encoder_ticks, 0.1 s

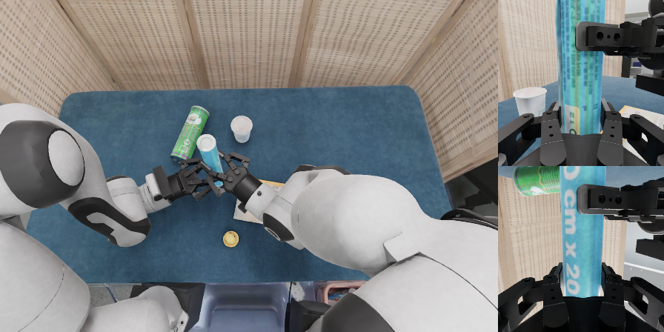R joints 28 16 6 -151 154 103 -40, 420 148 189, 53 85 0, -85 53 1, 41. L joints 20 29 2 -152 -102 89 136, 419 152 111, 56 -83 -1, -83 -56 0, 40. Camera 158 1 878, 35 6 -93, 15 -99 -1
2363,2229,2115,335,3803,3222,1590,41,2273,2375,2070,316,882,3066,3591,40

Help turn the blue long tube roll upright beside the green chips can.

2350,2241,2128,339,3802,3217,1582,1,2275,2385,2071,321,885,3061,3595,1
